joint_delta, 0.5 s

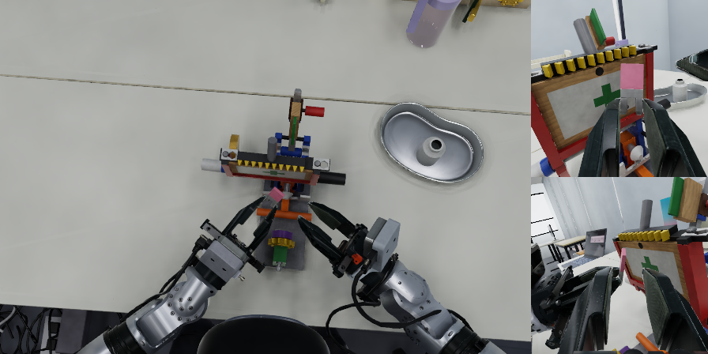R joints -10 -63 38 -28 66 -21 15, 248 -49 162, 58 79 20, 81 -52 -28, 24. L joints -7 39 -40 -29 -14 -7 15, 262 10 141, 78 -60 20, -57 -80 -17, 17. Camera 68 2 925, 29 1 -96, 5 -100 0

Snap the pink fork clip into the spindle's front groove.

R500500500500500500500501 L490442469548549456516483
